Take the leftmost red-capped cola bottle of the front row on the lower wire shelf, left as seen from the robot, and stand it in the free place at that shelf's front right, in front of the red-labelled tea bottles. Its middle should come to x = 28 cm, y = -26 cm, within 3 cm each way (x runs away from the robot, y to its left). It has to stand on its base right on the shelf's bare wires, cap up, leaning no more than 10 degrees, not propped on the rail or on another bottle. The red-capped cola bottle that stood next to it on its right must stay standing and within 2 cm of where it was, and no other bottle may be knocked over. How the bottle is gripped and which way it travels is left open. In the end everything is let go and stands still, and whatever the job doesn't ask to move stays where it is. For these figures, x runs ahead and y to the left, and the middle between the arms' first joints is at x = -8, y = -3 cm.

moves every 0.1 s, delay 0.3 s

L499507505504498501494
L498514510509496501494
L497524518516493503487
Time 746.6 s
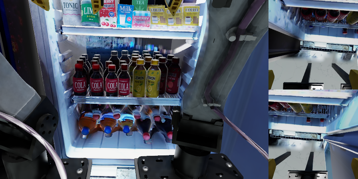C522 R534495364491588546599504511093 L462495359492588547599500516093

L495525526524490504490
L493524534530487504485
L492520540533485504490
L493505535527487502495
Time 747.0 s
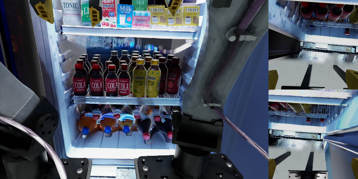C522 R534495364491588546599504511093 L462506360489585551599503517078

L493501537528487503490
L492503538530487503490
L493505529524489503495
L492505530525489504491
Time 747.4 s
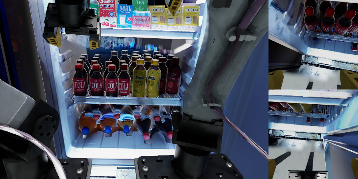C522 R534495364491588546599504511093 L461515367480573566597503526064

L492502535529488504491
L493502528525490504495
L492501527525490505491
L493498529527490505491
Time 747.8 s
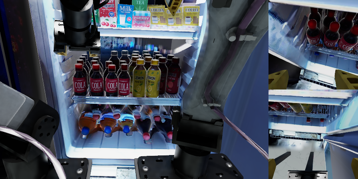C522 R534495364491588546599504511093 L459525374471560575594503534051

L492505528526489507489
L492506526525489507493
L493498524526491506495
L494491522526493504500
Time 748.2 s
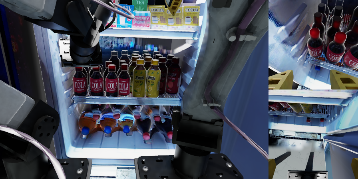C522 R534495364491588546599504511093 L457533379463545581591503540040

L495481517523494501500
L495478517521495500500
L494479515518496500500
L492488513514496501500
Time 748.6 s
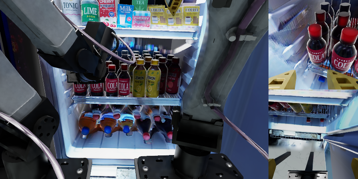C522 R534495364491588546599504511093 L457541384457531585590506544036

L492491510511496501500
L494490508510497500500
L495490507510497500500
L494493507509497500500
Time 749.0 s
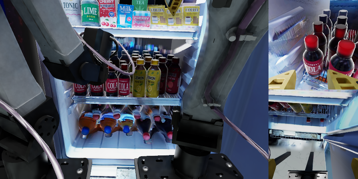C522 R534495364491588546599504511093 L457540389456522587589502545036

L494495507507498501500
L494494505506498500500
L495492503506498500500
L497493501505499499500
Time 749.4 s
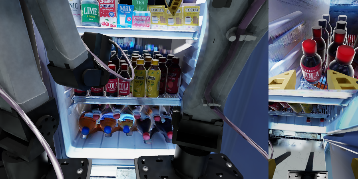C522 R534495364491588546599504511093 L457540391455518588589500546036

L497495501503499500500
L496496500
L496497500
L496497500
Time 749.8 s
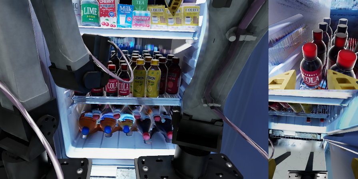C522 R534495364491588546599504511093 L456539392455515588589499546036

L497497500
L497497500
L497497500
L497497500
L497497500
L497498500
L498499499
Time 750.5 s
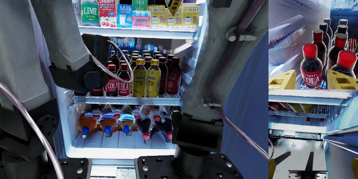C522 R534495364491588546599504511093 L456539392454514588589499546036

hold
hold
hold
hold
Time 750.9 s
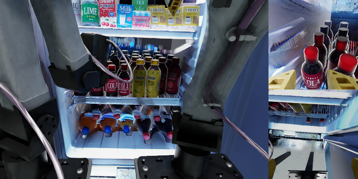C522 R534495364491588546599504511093 L455538392454513588588498547036

L495505508501502500500
L491507515501504501500
L490508519502506501500
L496499520504507500500
L502493520505507499500
L504489520506506498500
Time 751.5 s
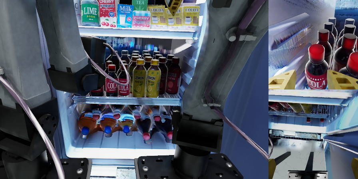C522 R534495364491588546599504511093 L451542394452515587588501548036

L504489520505505498500
L503490518505504499500
L503492517504503499500
L503493517503503499500
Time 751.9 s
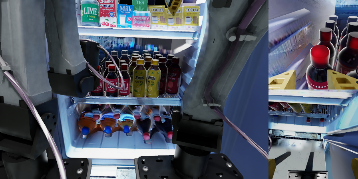C522 R534495364491588546599504511093 L449543397455513588589500545036

L502493517503503499500
L503493514503503499500
L504495511502503499500
L505494509502503499500
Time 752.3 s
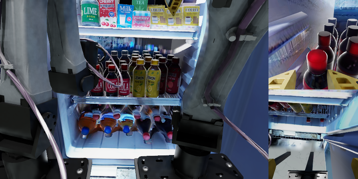C522 R534495364491588546599504511093 L448542400456512589589499545036

L504493508503502499500
L504493508503502499500
L504493508503502499500
L504493508503502499500
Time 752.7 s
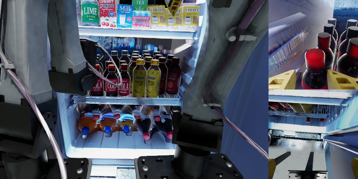C522 R534495364491588546599504511093 L448543401456513589590499544036

L504493508503502499500
L504493508503502499500
L503494507
L502496504
L501499502
hold
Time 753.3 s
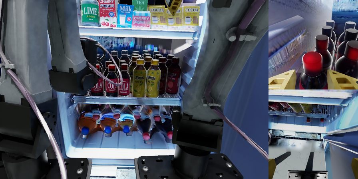C522 R534495364491588546599504511093 L449541403458511590590498543036

hold
hold
hold
L500497501
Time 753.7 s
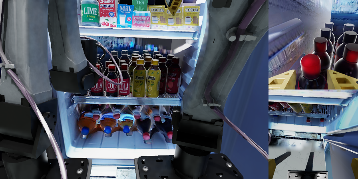C522 R534495364491588546599504511093 L449541403458511590590497543036

L500496502501500501500
L499496504
L497496506
L496498507
L497500506
L499501504
hold
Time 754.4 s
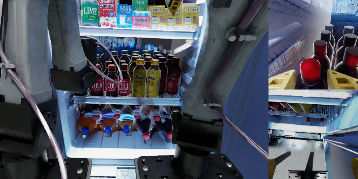C522 R534495364491588546599504511093 L448540405457509590590497543036

hold
hold
hold
L500500500500500500474
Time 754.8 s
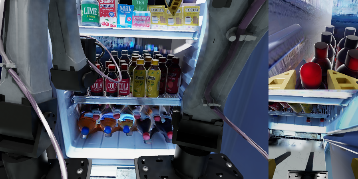C522 R534495364491588546599504511093 L448540405458510590590497543036

L500501500500500500474
L500501499500500500482
L500501499500500500483
L500501499500500500483
hold
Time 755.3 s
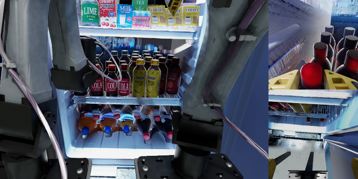C522 R534495364491588546599504511093 L448540406458509590591497542027

L500494496503500502490
L501487492506500503490
L502484484508499503490
L502481478509499503490
L502478474510499502490
L502478472508498502490
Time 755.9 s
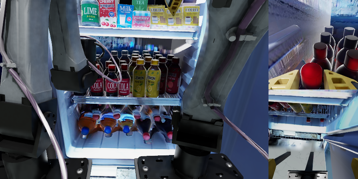C522 R534495364491588546599504511093 L448540405458508590591499542027

L500478467506497501490
L498479464504496500490
L508482464502497499490
L521488466501498498490
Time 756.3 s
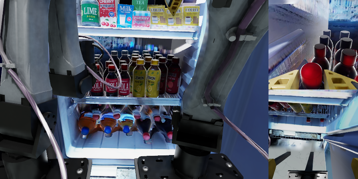C522 R534495364491588546599504511093 L450537399461503592592499539027

L524496472499499499490
L525503478497501499490
L525504483498502499490
L530501486500505499490
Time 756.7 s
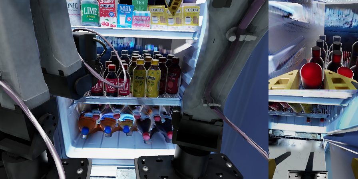C522 R534495364491588546599504511093 L460531390466501594594498534027

L535499489501507498490
L535499492501506498490
L537497494502505498490
L524494497503502497490
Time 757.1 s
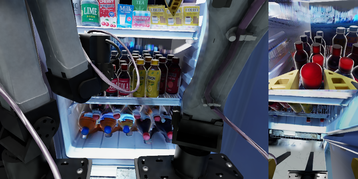C522 R534495364491588546599504511093 L470532387475502597597500525027

L525491498504502496490
L527490498505502495490
L536489499505504495490
L542488499505506495490
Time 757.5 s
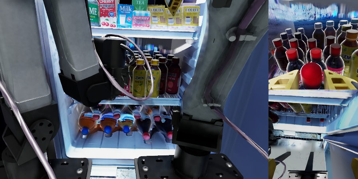C522 R534495364491588546599504511093 L481534386485504599599503515027

L540486499505506494490
L540487498505506495490
L525489498505503495490
L526490498504504496490
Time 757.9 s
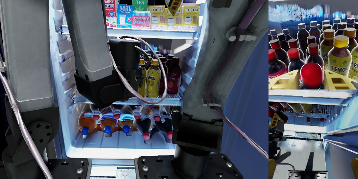C522 R534495364491588546599504511093 L495535387495503600600502505027

L530489498504505495490
L541488498505508495490
L532489497504506495490
L531490499504506496490
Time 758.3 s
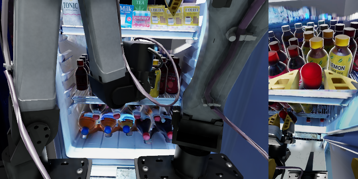C522 R534495364491588546599504511093 L505535387502502600600502498027

L535489500504507496490
L545489502505510496490
L546490505504510496490
L539491508504508496490
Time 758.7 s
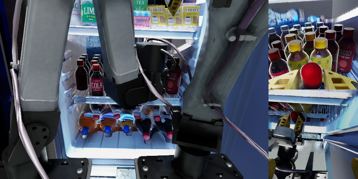C522 R534495364491588546599504511093 L515535388508501600600501492027

L531491509503506496490
L526493507503505497490
L521494505502504498490
L518495504502503498490
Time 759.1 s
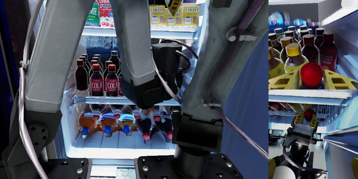C522 R534495364491588546599504511093 L529534392517498599599499483027

L514495505501503498490
L511497505
L510497505
L509498506
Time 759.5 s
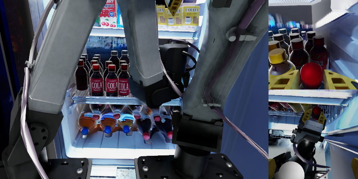C522 R534495364491588546599504511093 L533534394519497598598498481027

L508498507
L505498506
L503498504
L502497502
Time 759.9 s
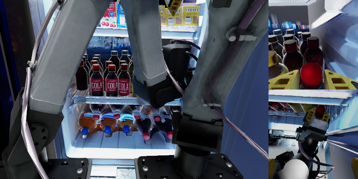C522 R534495364491588546599504511093 L536534395521496598598498479027

L502496501
L502496501
L502496501
L502496501
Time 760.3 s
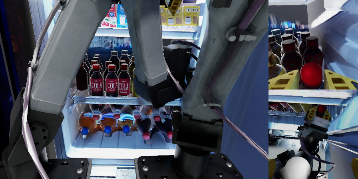C522 R534495364491588546599504511093 L536535396521497598598499479027

L502496501
L502495501
L502495501
L501496501
L501496501
L501496501
L501497501
L501497501
L501496501
L501496501
L501496501
L501497501
L501497501
L500497501
L500497500
L500497500
L500497500
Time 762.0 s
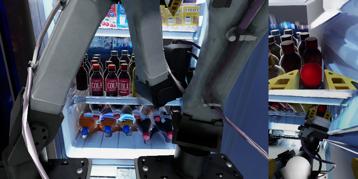C522 R534495364491588546599504511093 L536534396521497598598499479027

L500498500
L500498500
L502500511
L504501519
L504503522
L504506519499500500490
L505508514497501501490
L506507510497501500490
L505508508497501500490
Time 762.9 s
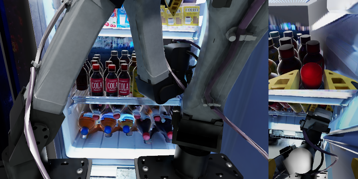C522 R534495364491588546599504511093 L537535402520496598598498480027

L503509506496501500490
L503510507496501500490
L501507506496500499490
L502507505496500499490
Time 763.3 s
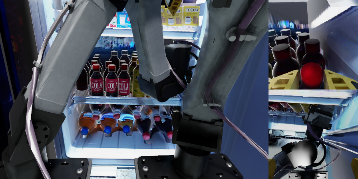C522 R534495364491588546599504511093 L538537405520499598598500480027

L501508504495500499490
L501507503496500499490
L500505502497500499490
L500505501
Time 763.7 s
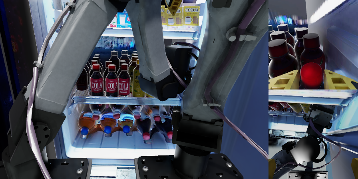C522 R534495364491588546599504511093 L539539406521503598598500479027

L500505501
L500505501
L500505501
L500505500
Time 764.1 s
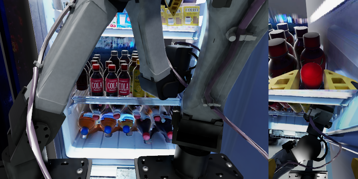C522 R534495364491588546599504511093 L539539407520503598598499480027

L500505500
L500505499
L500505499
L500505499
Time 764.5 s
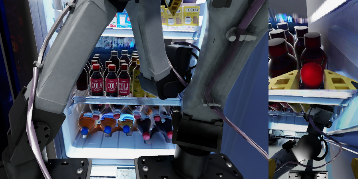C522 R534495364491588546599504511093 L539539407520503598598498480027

L500505499
L500505499
L500504499
L501505499
L501505499
L501504499
L500504499
L500505499
L501504499
L500504499
L501504499
L501504499
L501504499
L500504499
L500504499
L500504499499500501516
L500504499499501501516
L500504499499500501512
L499501499
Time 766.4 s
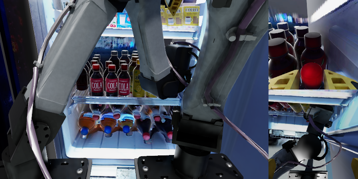C522 R534495364491588546599504511093 L539539407520504598598497480029

L498500499
L498499499
L495498491
L492497483
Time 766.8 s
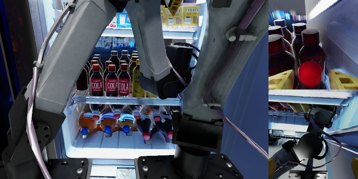C522 R534495364491588546599504511093 L539540407522506597598497478041

L489496473
L487492468
L490482469504498497500
L490477475506496495500
L487477480506495495500
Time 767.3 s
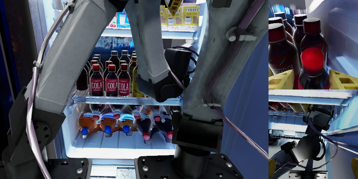C522 R534495364491588546599504511093 L538545402523511597597501477041

L487478483506494495500
L487478484505494495500
L488478486505495495500
L488479486505495495500
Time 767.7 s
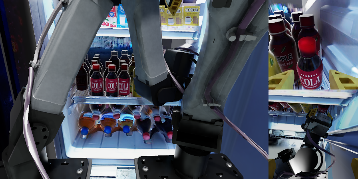C522 R534495364491588546599504511093 L537544396525511596597501475041

L488481486505495496500
L488482486505495496500
L489482489505495496500
L489481493505494495500
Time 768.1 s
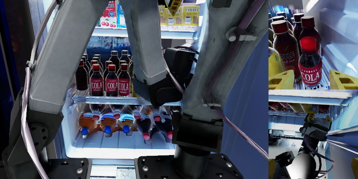C522 R534495364491588546599504511093 L537542393525510596597501475041

L489481495505494495500
L490482495505495495500
L490482495505495495500
L491482494505495495500
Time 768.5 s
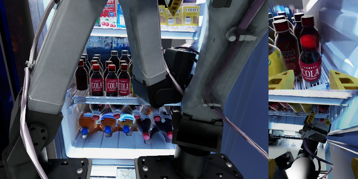C522 R534495364491588546599504511093 L536542392524510596597501475041

L491482494505495496500
L491482495505495496500
L491482495505496496500
L491482495505496496500
L491482495505496496500
L491482495505496496500
L491482495505496496500
L492484496504496496500
L495489497503497497500
L497495498
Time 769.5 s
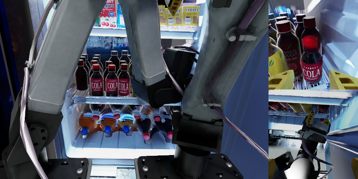C522 R534495364491588546599504511093 L535541392523508597597499477041

L498499499
L498501499
L499501499
L499501499
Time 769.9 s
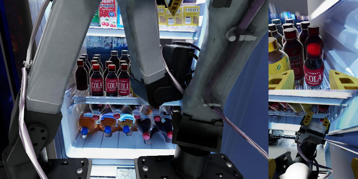C522 R534495364491588546599504511093 L534538391521505598598497479041

L499501499
L499501499
L499501499
L499501499
L499501499
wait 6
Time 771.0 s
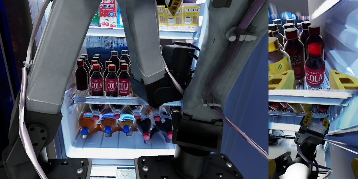C522 R534495364491588546599504511093 L534538391521505598598497479041

hold
hold
hold
hold
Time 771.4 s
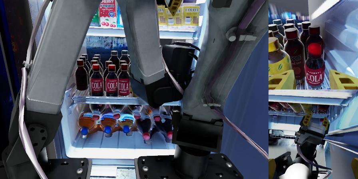C522 R534495364491588546599504511093 L534538391521505598598497479041

done
